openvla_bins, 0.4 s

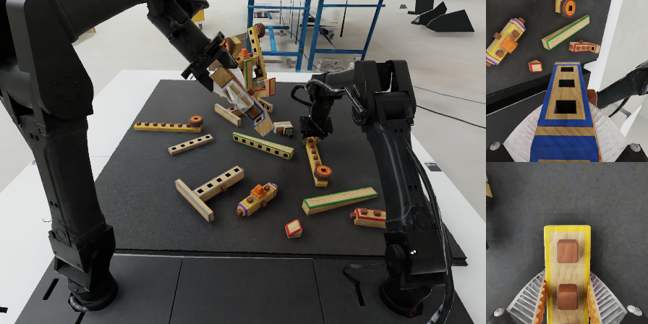R 239 -74 927, 0 58 81, 100 2 -2, 31. L -23 -156 540, 68 61 41, 74 -56 -38, 31. Camera 557, 1 -77 -64

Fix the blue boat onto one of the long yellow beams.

128 128 128 128 128 128 56 130 148 146 145 153 169 56
